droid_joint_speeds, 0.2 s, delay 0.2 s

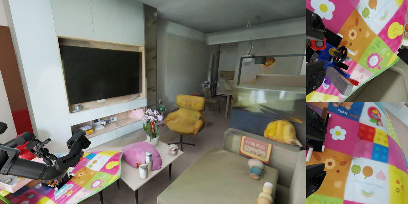R joints -54 -41 38 -90 -127 68 -58, 515 -130 239, 35 37 -86, 27 -92 -29, 46. L joints -27 40 -29 -123 53 73 -15, 405 40 178, 23 -67 -71, -83 -52 22, 40. Camera -243 -1218 1021, 89 39 -24, 41 -91 0

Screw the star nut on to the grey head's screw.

[-0.01, 0.00, 0.01, 0.00, 0.00, -0.01, 0.02, 0.44, -0.58, -0.10, -0.52, 0.60, 1.23, 0.13, 1.41, 0.53]
